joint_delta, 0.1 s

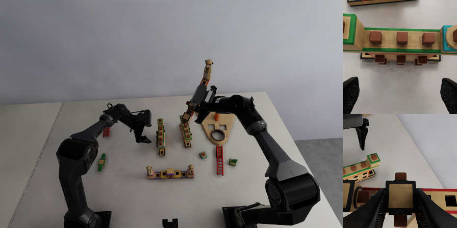R joints 12 85 -78 30 48 -68, 391 -131 323, 56 55 -63, 82 -47 32, 31. L joints -16 119 -86 -35 59 90, 391 86 114, 2 -50 -86, -100 -2 -1, 92. Camera -96 -35 887, 62 0 -79, -3 -100 -3

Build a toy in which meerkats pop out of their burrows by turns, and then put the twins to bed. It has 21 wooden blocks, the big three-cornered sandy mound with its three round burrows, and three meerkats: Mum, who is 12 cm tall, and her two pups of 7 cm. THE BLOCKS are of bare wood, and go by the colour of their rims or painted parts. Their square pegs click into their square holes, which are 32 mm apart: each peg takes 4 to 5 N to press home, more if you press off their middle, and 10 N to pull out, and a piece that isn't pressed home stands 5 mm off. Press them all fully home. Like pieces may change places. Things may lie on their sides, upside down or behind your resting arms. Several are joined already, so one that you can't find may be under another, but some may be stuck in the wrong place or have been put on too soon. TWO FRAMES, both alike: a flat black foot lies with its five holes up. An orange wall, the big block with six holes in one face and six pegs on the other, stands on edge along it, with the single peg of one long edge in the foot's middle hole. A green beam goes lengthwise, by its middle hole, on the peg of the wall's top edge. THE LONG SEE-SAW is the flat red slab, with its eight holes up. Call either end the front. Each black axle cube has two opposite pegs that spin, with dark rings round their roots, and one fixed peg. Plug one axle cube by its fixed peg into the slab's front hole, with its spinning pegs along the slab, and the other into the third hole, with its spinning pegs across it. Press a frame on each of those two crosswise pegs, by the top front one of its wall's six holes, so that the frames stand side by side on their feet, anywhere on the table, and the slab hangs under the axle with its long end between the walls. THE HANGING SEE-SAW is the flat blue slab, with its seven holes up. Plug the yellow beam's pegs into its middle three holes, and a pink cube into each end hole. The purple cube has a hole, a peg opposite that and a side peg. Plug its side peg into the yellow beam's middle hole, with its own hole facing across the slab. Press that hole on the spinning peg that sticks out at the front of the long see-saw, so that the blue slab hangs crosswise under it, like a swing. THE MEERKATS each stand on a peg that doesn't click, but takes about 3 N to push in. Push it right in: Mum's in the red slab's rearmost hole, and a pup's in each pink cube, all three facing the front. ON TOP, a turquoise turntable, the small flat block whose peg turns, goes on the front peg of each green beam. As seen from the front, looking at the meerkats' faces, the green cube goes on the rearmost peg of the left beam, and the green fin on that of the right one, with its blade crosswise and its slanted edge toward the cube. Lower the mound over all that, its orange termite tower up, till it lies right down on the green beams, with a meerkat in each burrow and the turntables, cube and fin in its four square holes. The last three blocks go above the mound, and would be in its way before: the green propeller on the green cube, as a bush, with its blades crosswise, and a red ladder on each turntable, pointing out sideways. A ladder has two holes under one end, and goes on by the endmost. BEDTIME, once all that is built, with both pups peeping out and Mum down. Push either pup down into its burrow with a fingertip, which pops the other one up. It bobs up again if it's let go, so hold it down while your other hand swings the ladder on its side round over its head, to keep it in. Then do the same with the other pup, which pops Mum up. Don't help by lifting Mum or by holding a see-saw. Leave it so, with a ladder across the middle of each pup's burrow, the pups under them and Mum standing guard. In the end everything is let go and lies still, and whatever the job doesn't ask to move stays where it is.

R500500500499499501469 L498506499496499505499
